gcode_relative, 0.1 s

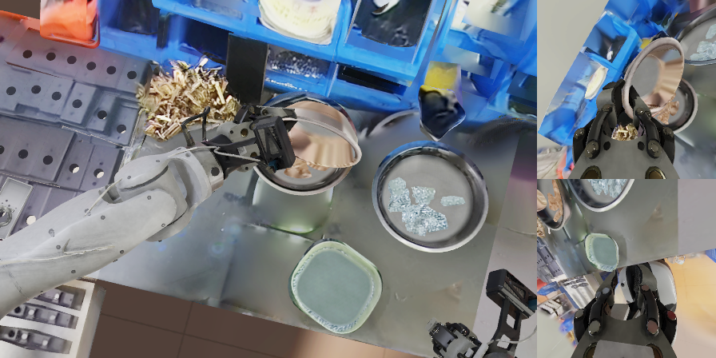R 292 -211 155, 40 24 -88, -31 -87 -38, 29. L 544 83 220, 77 -60 -24, -59 -50 -63, 6. Camera 191 26 1021, 30 7 -95, 24 -97 0

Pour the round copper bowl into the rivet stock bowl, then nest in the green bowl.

T1 G91 G1 X0.0 Y0.0 Z0.0 A0.0 B0.0 C0.0 S30.4
T2 G91 G1 X-7.1 Y-4.7 Z0.7 A-0.7 B3.6 C0.5 S0.0
